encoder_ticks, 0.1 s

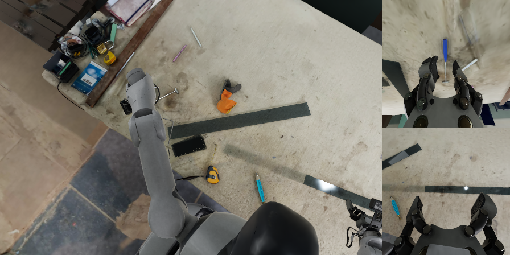R joints -79 -51 110 -124 -39 -3 78, 458 -347 241, 77 21 -61, 25 -97 -1, 121. L joints 156 40 -80 -48 160 49 15, 354 676 56, 2 3 -100, 44 90 4, 32. Camera 64 201 1413, 22 15 -96, 57 -82 0
1154,1468,3299,632,1607,2011,2936,121,3826,2508,1138,1507,3871,2606,2221,32

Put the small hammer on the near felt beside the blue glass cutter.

1154,1468,3299,632,1607,2011,2936,121,3918,2519,1098,1560,3850,2603,2202,32
